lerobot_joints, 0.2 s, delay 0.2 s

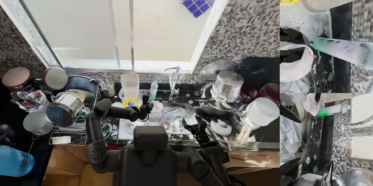R joints 47 -38 -22 -129 -41 11 3, 402 -353 245, 92 20 -35, 21 -98 -1, 95. L joints -82 21 -120 -95 116 -15 45, 542 -58 163, 68 -30 -67, -26 -95 17, 8. Camera -119 48 1413, 53 -1 -85, 2 -100 2
{"right_j1.pos": 47.0, "right_j2.pos": -38.4, "right_j3.pos": -22.1, "right_j4.pos": -128.6, "right_j5.pos": -41.3, "right_j6.pos": 10.9, "right_j7.pos": 3.4, "right_grip.pos": 100, "left_j1.pos": -81.7, "left_j2.pos": 21.4, "left_j3.pos": -119.7, "left_j4.pos": -95.3, "left_j5.pos": 116.4, "left_j6.pos": -14.9, "left_j7.pos": 45.2, "left_grip.pos": 9}

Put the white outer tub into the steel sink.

{"right_j1.pos": 47.0, "right_j2.pos": -38.4, "right_j3.pos": -22.1, "right_j4.pos": -128.6, "right_j5.pos": -41.3, "right_j6.pos": 10.9, "right_j7.pos": 3.4, "right_grip.pos": 100, "left_j1.pos": -75.9, "left_j2.pos": 18.6, "left_j3.pos": -119.8, "left_j4.pos": -87.7, "left_j5.pos": 114.0, "left_j6.pos": -15.7, "left_j7.pos": 41.3, "left_grip.pos": 28}
